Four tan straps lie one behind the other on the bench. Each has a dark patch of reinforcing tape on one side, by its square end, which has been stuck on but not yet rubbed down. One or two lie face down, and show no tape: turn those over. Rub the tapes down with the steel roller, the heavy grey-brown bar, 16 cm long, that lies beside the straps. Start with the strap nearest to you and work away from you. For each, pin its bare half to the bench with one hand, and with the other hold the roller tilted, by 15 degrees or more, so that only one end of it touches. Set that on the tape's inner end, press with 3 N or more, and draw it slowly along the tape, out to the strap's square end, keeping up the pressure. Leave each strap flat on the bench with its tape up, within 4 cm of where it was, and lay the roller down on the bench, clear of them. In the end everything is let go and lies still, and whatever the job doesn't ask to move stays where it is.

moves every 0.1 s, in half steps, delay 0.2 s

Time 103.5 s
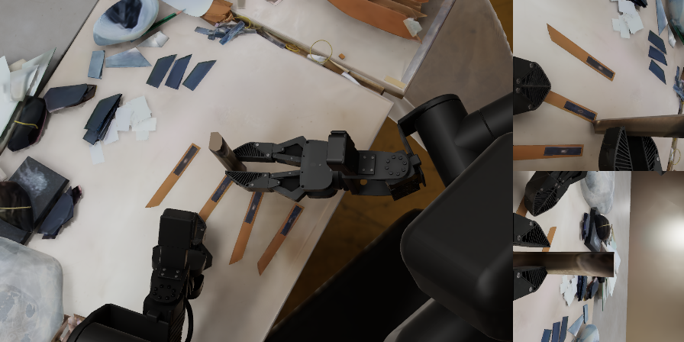C578 R490783316404528508510506599024e622727338 L476798296509576564599500486000e451691195

R457452495502498507490 L501482499
R436462491502498507490 L493478507
R421468484499498507490 L486474514
R438472490499498507490 L486478514
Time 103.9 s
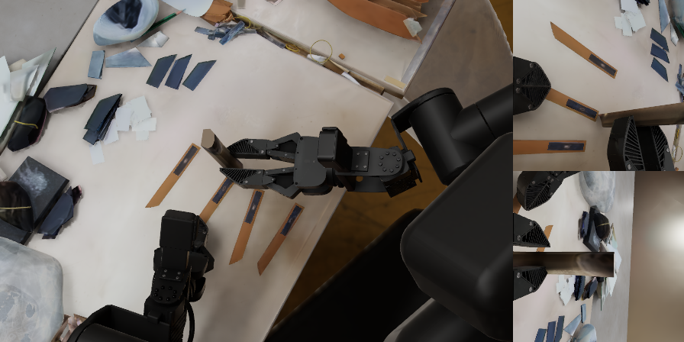C578 R485780316405530508510505599024e619727339 L477797295509577563599499486000e451690194

R439474491502498507490 L471486525
R433480491e453520480 L461490532
R436474488499500507490e457520478 L460490533
R455474492499500507490 L465490530
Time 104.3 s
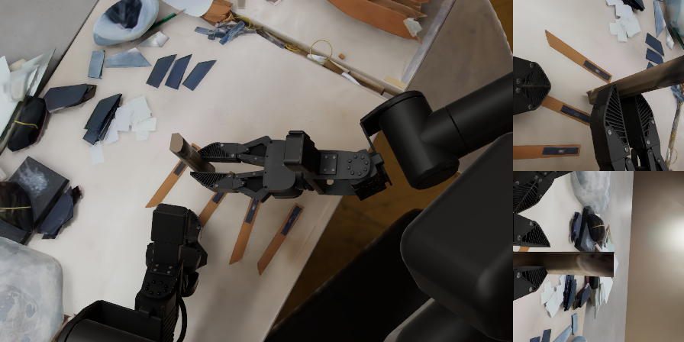C578 R473780314405530507509504599024e611730337 L472795298509577563599499486000e450689195

R469482492 L465492528
R470478493 L465492528
R472476495 L472492523
R476474496 L478492520
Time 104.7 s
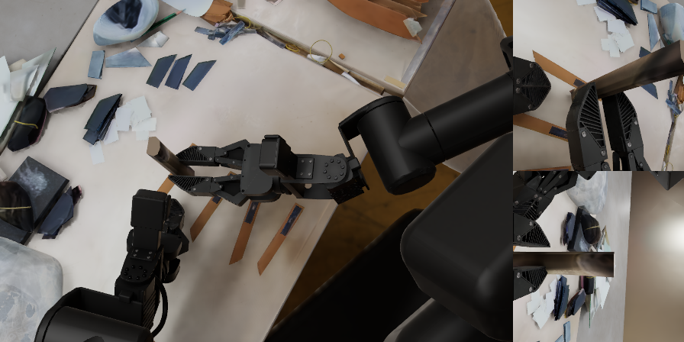C578 R468780313405530508509505599024e606732334 L466795302509577563599499486000e449689198

R483476497 L485492516
R486476497 L489492514
R489476497 L489492514
R489474497 L488492516
